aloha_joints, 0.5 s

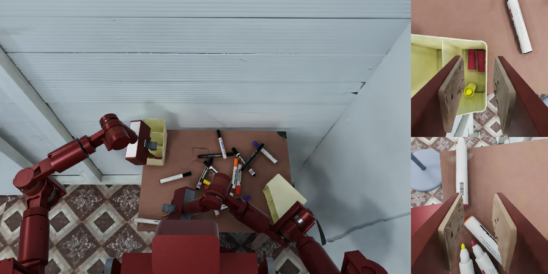R joints 146 -101 -140 -82 47 87 -16, 280 101 79, 8 56 -82, 99 -15 -1, 20. L joints 7 75 -12 -76 -83 77 35, 499 164 126, 5 -33 -94, -100 5 -7, 20. Camera -1 -21 1282, 44 -1 -90, 0 -100 1
[0.130, 1.315, -0.217, -1.324, -1.442, 1.350, 0.612, 0.27, 2.545, -1.757, -2.439, -1.438, 0.821, 1.514, -0.284, 0.27]

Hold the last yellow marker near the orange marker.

[0.157, 1.285, -0.261, -1.342, -1.486, 1.326, 0.655, 0.26, 2.555, -1.713, -2.413, -1.478, 0.821, 1.566, -0.257, 0.27]
